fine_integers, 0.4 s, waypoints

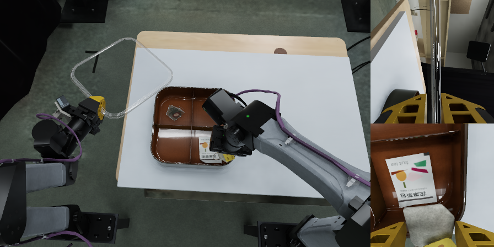R 234 -97 106, 7 5 -100, -9 -99 -5, 41. L 345 272 124, 90 -41 -14, 14 -2 99, 8. Camera 40 9 800, 35 2 -94, 5 -100 0
23358,-9655,10576,-30852,1348,-1109,4053,34532,27242,12447,14780,9977,8147,795

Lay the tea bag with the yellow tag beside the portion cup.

22851,-20696,8580,-30921,1959,-1850,3014,29542,18520,12597,16364,5045,4179,0
